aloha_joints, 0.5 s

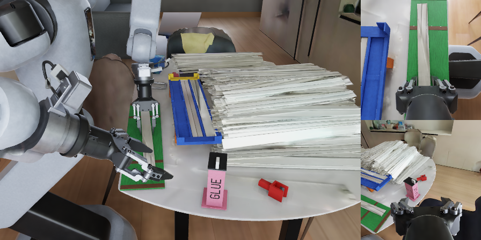R joints -131 49 109 122 51 -35 -56, 299 -432 236, 73 35 -59, 42 -91 -2, 90. L joints 122 68 -58 -131 -92 20 -11, 254 51 18, 2 -27 -96, -100 -7 0, 41. Camera 300 -928 604, 7 87 -48, 100 -7 1
[2.137, 1.191, -1.010, -2.286, -1.614, 0.343, -0.190, 0.45, -2.292, 0.854, 1.895, 2.135, 0.893, -0.617, -0.977, 1.00]

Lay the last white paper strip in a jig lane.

[2.134, 1.189, -1.009, -2.288, -1.614, 0.344, -0.189, 0.27, -2.292, 0.854, 1.895, 2.135, 0.893, -0.617, -0.977, 1.00]
